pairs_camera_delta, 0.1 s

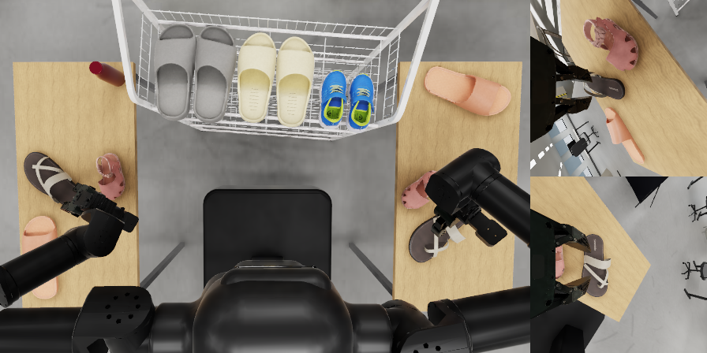R 536 137 1068, 38 38 84, -76 65 5, 59. L -572 60 1096, -69 -7 72, -41 86 -31, 33. Camera 1109, -1 6 -100

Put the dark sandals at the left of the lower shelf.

R: position x=+0 y=+0 z=+0 rotation rx=+0.1 ry=+0.0 rz=+0.1 grip=-1 | L: position x=-10 y=+3 z=+2 rotation rx=-0.5 ry=-1.9 rz=+1.3 grip=-1
